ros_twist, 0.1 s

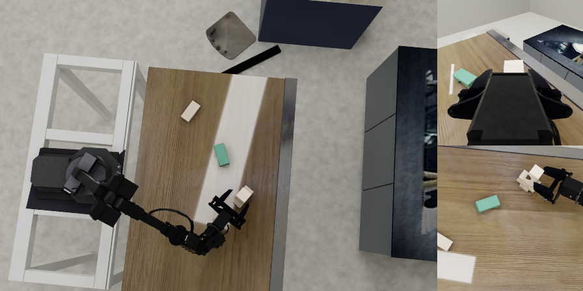R 403 -44 98, 52 77 -37, 81 -58 -5, 49. Camera 359 -109 1347, -1 16 -99, 100 6 0

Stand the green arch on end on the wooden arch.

twist: {linear: {x: 0.001, y: 0.039, z: 0.103}, angular: {x: -0.26, y: 0.18, z: 0.82}}
gripper: {position: 0.049}
